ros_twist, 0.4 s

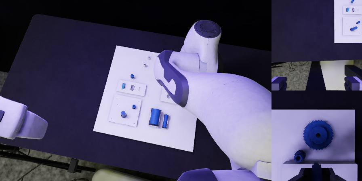R 668 -159 69, -1 0 -100, 3 -100 0, 12. L 326 253 314, -1 -1 -100, 1 -100 1, 78. Camera 305 -50 807, 33 7 -94, 22 -98 0

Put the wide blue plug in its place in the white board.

right_twist: {linear: {x: -0.042, y: 0.108, z: -0.001}, angular: {x: 0.00, y: 0.00, z: 0.00}}
right_gripper: {position: 0.000}
left_twist: {linear: {x: 0.000, y: 0.000, z: 0.000}, angular: {x: 0.00, y: 0.00, z: 0.00}}
left_gripper: {position: 0.078}
